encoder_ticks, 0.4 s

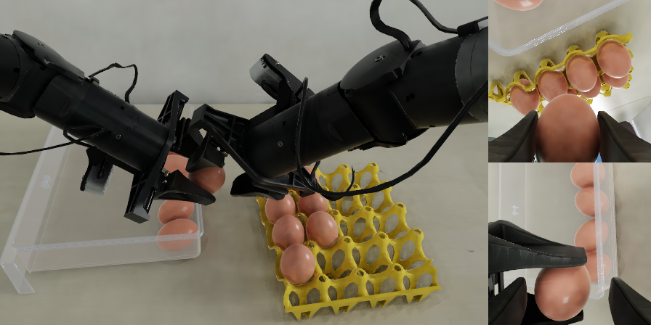R joints 33 106 -65 67 24 -19, 353 27 146, 33 65 -69, 6 -74 -67, 60. L joints -16 112 -70 -62 52 -46, 358 43 131, 7 -73 -68, 94 -18 29, 42. Camera 14 3 457, 75 -1 -66, -1 -100 1
2422,3251,1304,2805,2324,1836,60,1870,3322,1254,1344,2640,1520,42

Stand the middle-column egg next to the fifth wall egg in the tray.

2439,3286,1279,2830,2305,1817,54,1870,3322,1254,1344,2641,1520,36
